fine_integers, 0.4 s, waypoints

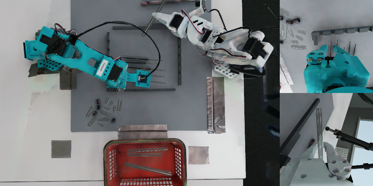R 99 -37 69, 43 82 -38, 17 34 92, 9. L -79 56 23, -2 1 -100, 100 -4 -2, 12. Camera -117 -19 865, 1 2 -100, 5 -100 -2
9948,-3726,6873,5644,23399,15614,878,-7887,5577,2333,-22541,-21585,147,1211

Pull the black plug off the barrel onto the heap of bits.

9938,-3708,6889,5630,23399,15626,0,-7877,5566,4294,-18724,-25106,841,1203
